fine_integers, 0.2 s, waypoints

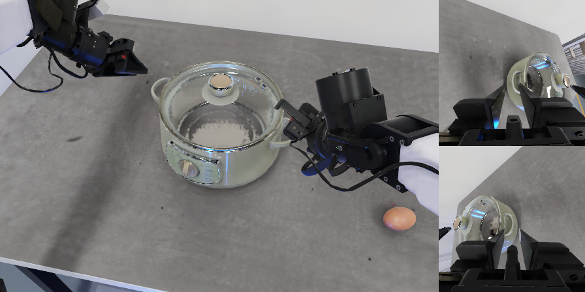R 385 -85 156, 63 27 -73, -22 -84 -50, 29. L 481 245 160, 41 -56 -72, -24 -83 50, 30. Camera -37 -28 629, 61 13 -78, 20 -98 0
38460,-8508,15625,-25295,5257,-8458,2911,48124,24495,15988,24721,-1516,6427,2957

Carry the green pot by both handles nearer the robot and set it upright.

38885,-8503,15031,-25410,5710,-8200,2806,48267,24078,15069,24865,-1623,5896,2789
